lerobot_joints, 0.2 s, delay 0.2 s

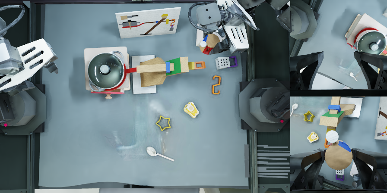R joints -50 -9 14 25 84 -61, 180 -197 229, -27 33 -90, 96 20 -21, 46. L joints 20 -21 5 0 105 -103, 76 251 317, 0 0 -100, 53 -85 0, 60. Camera 0 2 848, 5 -1 -100, -1 -100 1
{"right_j1.pos": -50.3, "right_j2.pos": -8.6, "right_j3.pos": 13.9, "right_j4.pos": 25.4, "right_j5.pos": 83.7, "right_j6.pos": -61.3, "right_grip.pos": 75, "left_j1.pos": 19.8, "left_j2.pos": -21.1, "left_j3.pos": 5.0, "left_j4.pos": 0.1, "left_j5.pos": 105.5, "left_j6.pos": -102.5, "left_grip.pos": 98}

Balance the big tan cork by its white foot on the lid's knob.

{"right_j1.pos": -52.9, "right_j2.pos": -14.2, "right_j3.pos": 10.3, "right_j4.pos": 29.2, "right_j5.pos": 92.6, "right_j6.pos": -61.5, "right_grip.pos": 3, "left_j1.pos": 15.0, "left_j2.pos": -18.7, "left_j3.pos": 3.7, "left_j4.pos": 6.2, "left_j5.pos": 107.0, "left_j6.pos": -98.5, "left_grip.pos": 100}
